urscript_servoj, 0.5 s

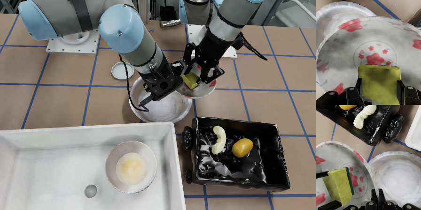R joints 111 -70 78 -97 -63 -4, 495 96 272, -21 42 -88, 37 -80 -47, 6. L joints -91 -83 -109 -70 76 -130, 470 162 280, 14 -27 -95, 78 62 -6, 47. Camera 870 18 798, -50 6 -86, 1 100 6
servoj([1.9431, -1.2173, 1.3682, -1.6928, -1.0911, -0.0723]) # right
rq_move(237) # right
servoj([-1.5960, -1.4485, -1.8994, -1.2172, 1.3314, -2.2657]) # left
rq_move(118) # left

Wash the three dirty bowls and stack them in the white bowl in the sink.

rq_move(255) # right
servoj([-1.6379, -1.4912, -1.9242, -1.1506, 1.4007, -2.3095]) # left
rq_move(234) # left
